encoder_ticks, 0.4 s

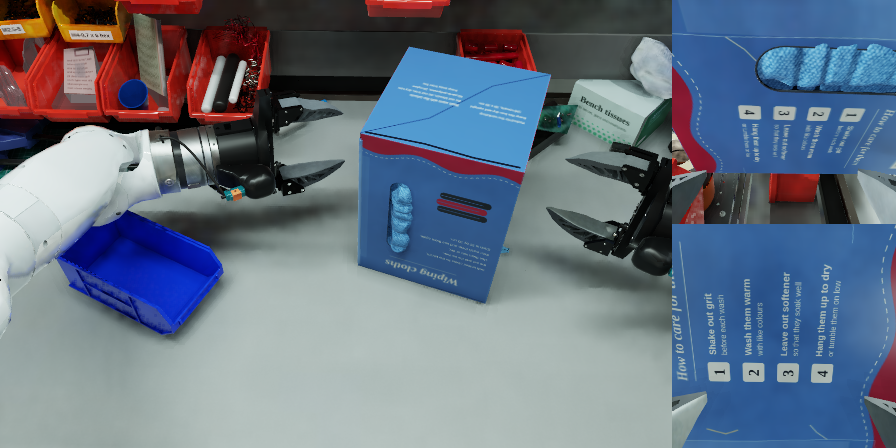R joints -7 -32 -19 -57 -34 -57 -49, 574 -208 154, 43 90 0, 0 0 100, 76. L joints 0 -60 41 -40 7 -59 44, 651 63 153, 35 -93 -3, -5 1 -100, 75. Camera 69 30 647, 66 4 -75, 6 -100 0
1970,1687,1828,1402,1662,1395,1492,76,2044,1366,2516,1592,2132,1372,2552,75

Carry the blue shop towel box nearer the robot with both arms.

1981,1662,1824,1360,1728,1439,1564,76,2004,1379,2521,1467,2087,1459,2497,76
